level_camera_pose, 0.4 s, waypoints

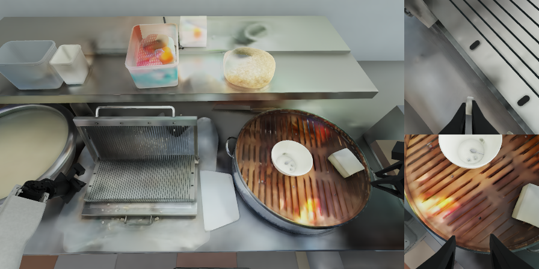R 497 535 216, -36 86 36, 72 1 70, 35. L -499 801 302, 19 86 47, 76 17 -63, 7. Base. Camera 849, 0 82 57, 100 0 0
R624634304464586536572501570035 L375700325519586547576517437007 B500500500

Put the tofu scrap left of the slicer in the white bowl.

R624634304464586536572501570036 L375696315519587546575517436003 B500500501
